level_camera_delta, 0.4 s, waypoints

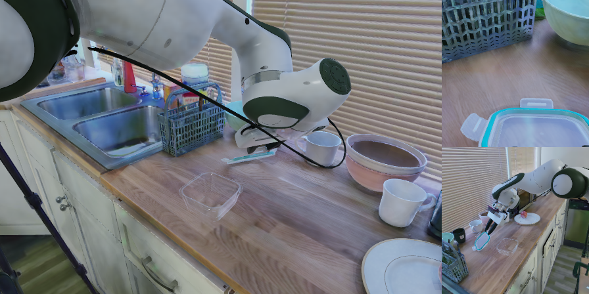R 108 362 672, -24 74 63, 93 -1 37, 49. Camera 465, 0 47 88, 100 -1 0

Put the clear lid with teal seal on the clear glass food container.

R486395480470498489494
